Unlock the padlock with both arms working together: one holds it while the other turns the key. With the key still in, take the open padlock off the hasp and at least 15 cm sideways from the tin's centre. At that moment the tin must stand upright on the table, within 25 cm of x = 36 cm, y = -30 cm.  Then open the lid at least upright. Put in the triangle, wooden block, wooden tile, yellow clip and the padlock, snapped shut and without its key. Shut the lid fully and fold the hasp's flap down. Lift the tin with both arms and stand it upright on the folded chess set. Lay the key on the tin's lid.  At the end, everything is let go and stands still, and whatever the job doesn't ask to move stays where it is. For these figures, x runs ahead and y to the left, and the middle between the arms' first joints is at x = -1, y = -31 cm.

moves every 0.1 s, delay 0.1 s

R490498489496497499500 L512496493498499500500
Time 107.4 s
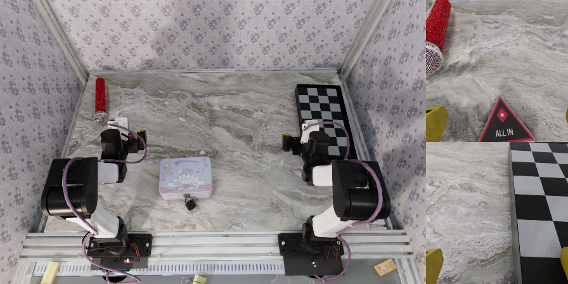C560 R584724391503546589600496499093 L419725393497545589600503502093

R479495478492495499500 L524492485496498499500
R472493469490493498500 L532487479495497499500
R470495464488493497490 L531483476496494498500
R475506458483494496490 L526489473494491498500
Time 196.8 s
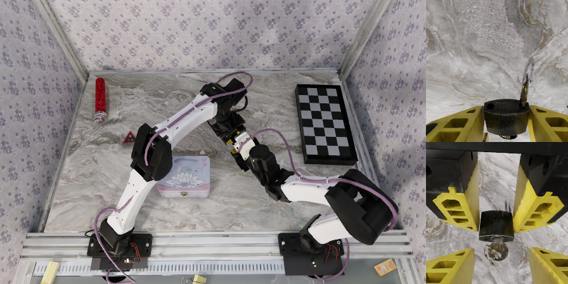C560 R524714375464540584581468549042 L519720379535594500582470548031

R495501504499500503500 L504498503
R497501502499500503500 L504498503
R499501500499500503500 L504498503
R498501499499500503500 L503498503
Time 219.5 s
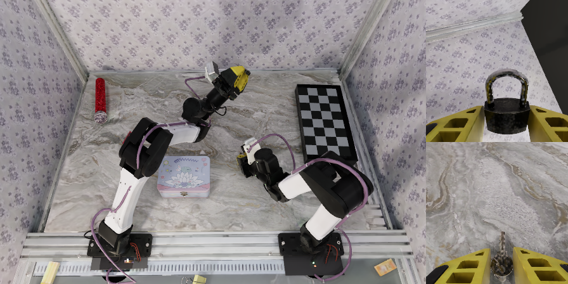C560 R528732374457551575587500550016 L527661406569439540455422457031

R501503498 L501494493505501496490
R501503498 L501495494504501497490
R502503498 L501497495
R502503498 L500497496
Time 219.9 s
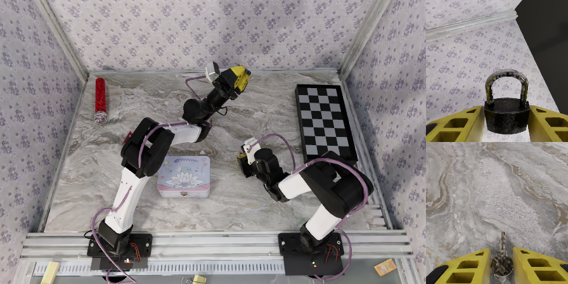C560 R528732374457551575587500550016 L527660406567436537453424455031

R501503498 L500497497
R501503498 L500497497
R501503498 L501498497
R502503498 L501498497
R502503498 L501498497
R502503498 L501498497
R501503498 L501498497
R501503498 L500498497
R501503498 L500499498
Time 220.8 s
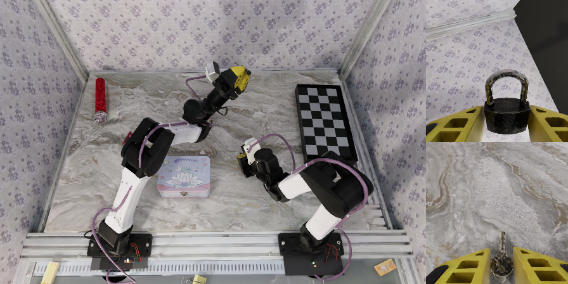C560 R528732374457551575587500550016 L527659405567436537453425454031

R502503498
R502503498 L499499499
R501503498 L499498499
R501503498 L499498498
R501503498 L498498498
R502503499 L499498498
R502503499 L499498498
R501503498498500499523 L497505494498501504490
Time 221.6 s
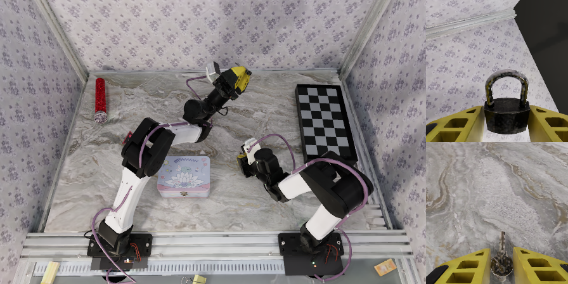C560 R528733374457551575587500550016 L528659405567436537453425455031

R501503498499500499523 L496512489496503509490
R500500500500500500514 L495519485493505513490
R497492505503500502500 L494516482493507516490
R496474507503501503500 L494507479495508517490
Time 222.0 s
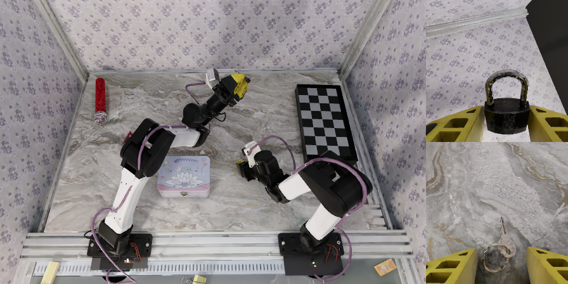C560 R530737372459556572587499550038 L527667403572443540457419461031

R496460507503501504500 L494505478495508517490
R498452507500502505500 L493512480494508518490
R498446510499504508500 L492519483493507520490
R503454509494507510500 L492524484492507521490
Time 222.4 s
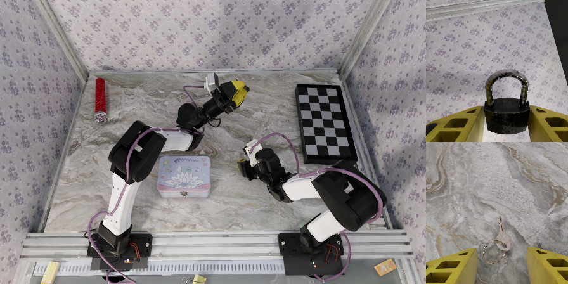C560 R531731371460558571587500549038 L527670397581455536465412469031

R509464505489508510500 L491524484492507521490
R512471501484509511500 L491523482493508521490
R512472500483510513500 L490524481493508521490
R511471500483510514500 L490525480493508520490
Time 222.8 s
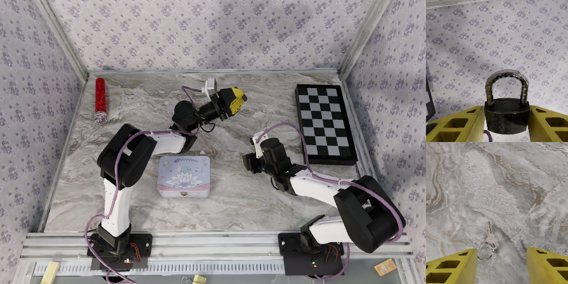C560 R535726371463564567591509541038 L526676394589470535477405478031

R510471499483511515500 L489527479492508520490
R509470499483511515507 L489528479492509520490
R508468499483511516507 L488528478492509521490
R507467500484510516508 L487528477492509520490
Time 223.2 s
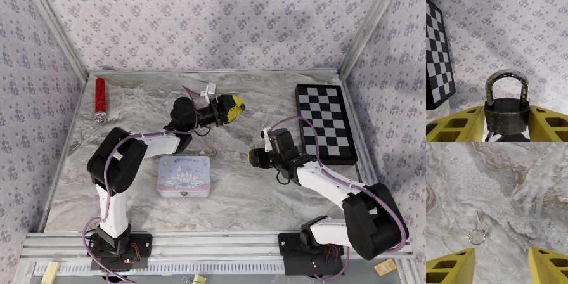C560 R542724370465576555594527523043 L525683389595489530493401487031

R506467500484510515505 L486529476492509520490
R504468500484510515507 L485530475491509520490
R503470499483510515505 L485530474491509520490
R502474499482510514507 L484529473491510520490
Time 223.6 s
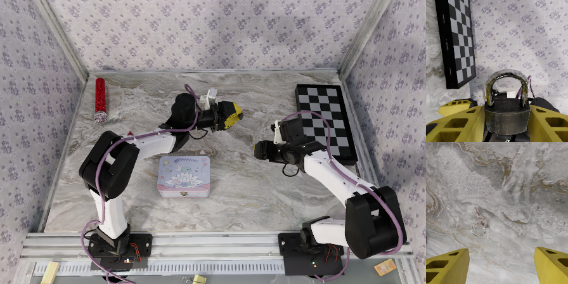C560 R547719370463581545592540504052 L523691385597508524509401495031

R502476499481510514500 L484525473491510519490
R500475500481510514506 L485520473492511518490
R500475500481511514500 L486514474492511516490
R498474500481511514506 L486511473493511515490
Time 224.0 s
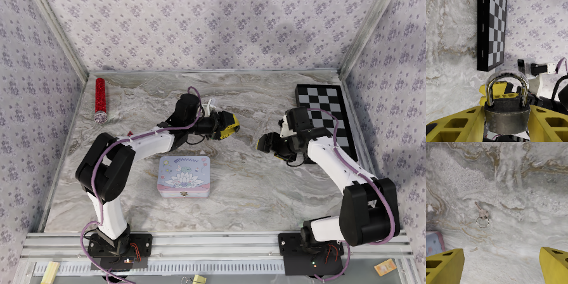C560 R550718370460585533587547486059 L521701380595527518526404504031

R496474500481511514505 L486510472492511515490
R495474501481511514507 L487510471492511515490
R494474501481511514505 L488509472492511514490
R492474501481512514506 L488508475492509514490
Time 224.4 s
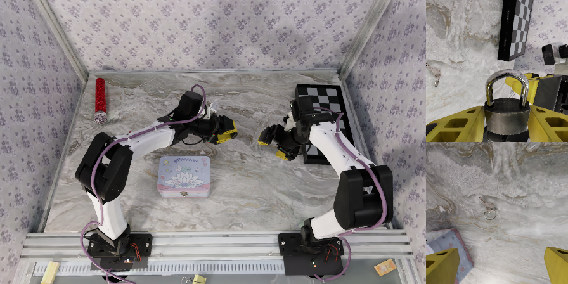C560 R551715370453587518579550464068 L518706376590543509543410508031

R491474501481512514500 L488509477492508514490
R489474502480512514506 L490509479493506513490
R489474503480512514505 L491510482493505512490
R487474504480513514506 L492512483493504511490
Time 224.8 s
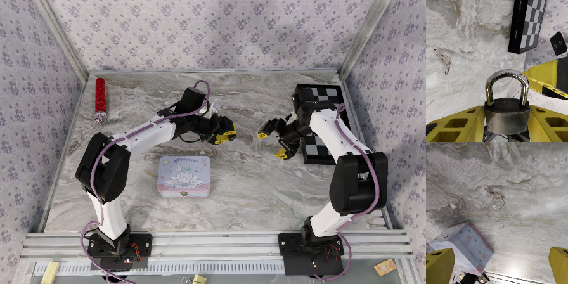C560 R550713370447585508570548447075 L517705374586551505551414508031

R486473503479513514500 L492511485493504509490
R484473503479513514500 L492510486494503507490
R484473504479513514500 L493508487495503505490
R483473504478513514500 L494507487495503504490
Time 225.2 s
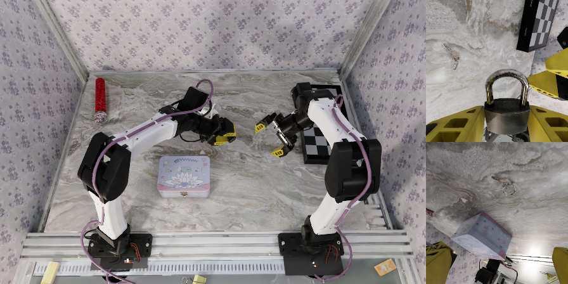C560 R546710372439579496557541429080 L516707373582557503557418510031

R482472505478514514500 L495505488496503503490
R481472506477514514500 L495504488496504502490
R479471505477514514500 L495504489496504502490
R478471505477514514500 L495504489496504502490
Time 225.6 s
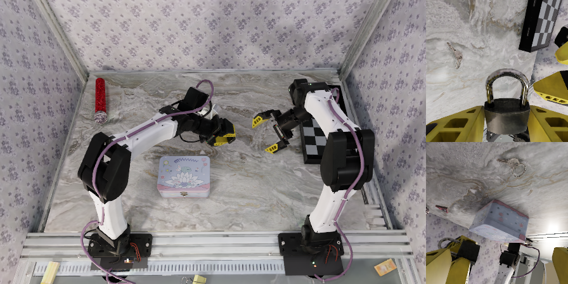C560 R542708373431571489544529415080 L516707373581558503558419510031

R476472505477514514500 L495503488496503502490
R475473505478513514500 L495503488496503502490
R472474505479512514500 L495503488496503502490
R470478502482509512500 L495503488496503502490
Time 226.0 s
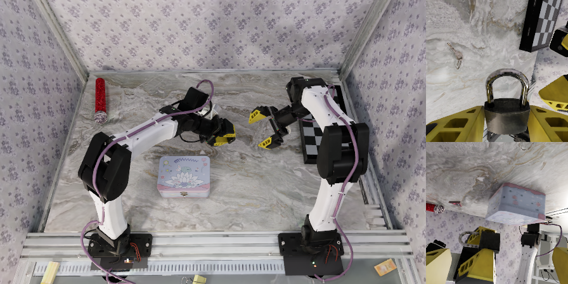C560 R537706375423561485530514406080 L516708373581558502558419510031

R471482501486507510500 L495503488496503502490
R474484503491506509500 L495503488496503502490
R478487505496505508500 L496502489496503501490
R482491504498504507500 L497501491497503500490
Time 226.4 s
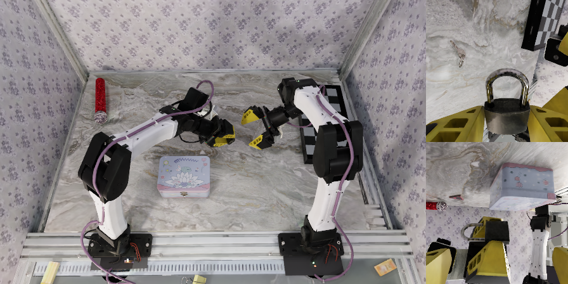C560 R530704373419555481523501403080 L515708372580560501559420511031

R485491503499503506500 L498499493498502500490
R485489503501502506500 L499498494
R487487503502501506500 L499498494
R487487502502501506500 L500497495
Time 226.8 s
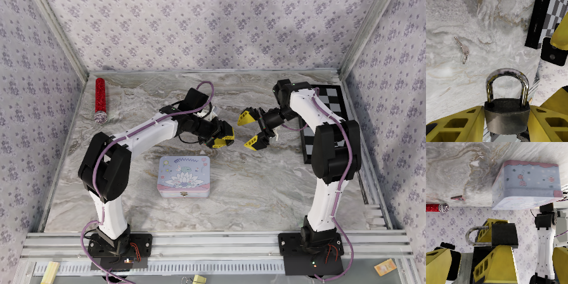C560 R527707373418553481521498402080 L515709371580561500560421511031

R487487501502501506500 L500497495
R489486501503501506500 L500497495
R491484502503500506500 L500497495
R493481503504500506500 L500497495
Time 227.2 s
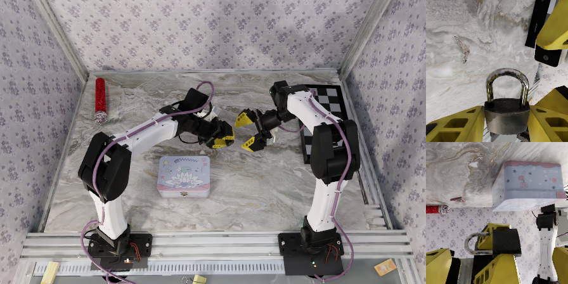C560 R525708373417553481520496402080 L515709371579561500560421512031

R494481502504500506500 L500497496
R493481502504500506500 L500497496
R493481502504500506500 L500497496
R494481502504500506500 L500496497
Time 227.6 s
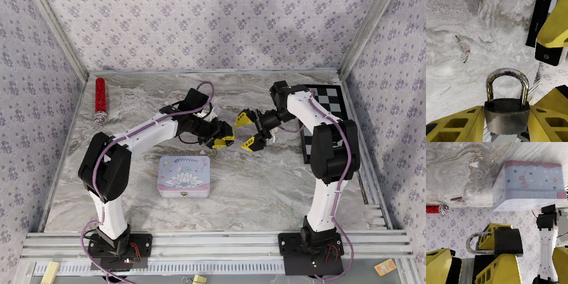C560 R525708373417553481520497402080 L515709371579561500561421512031

R494481502504500506500 L500496497
R494481501504500506500 L500496497
R494481501504500506500 L500496497
R494481501503500505500 L500496497
R494481501503500505500 L500496498
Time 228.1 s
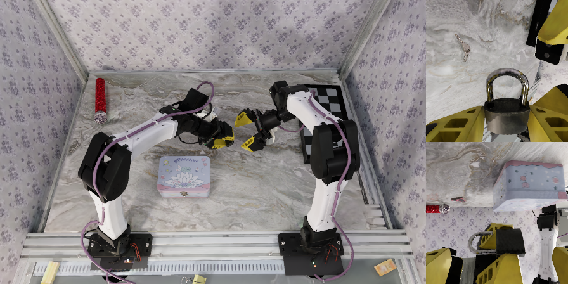C560 R525708374417553481520497402080 L514709370579561499561421512031

R494481501503500505500 L500497498
R494481501503500505500 L500497498
R494481501504500506500 L500496498
R494481501504500506500 L500497498
R494481501504500506500 L500497498
R494481500503500505500 L500496498
R494480500503500505500 L500497498
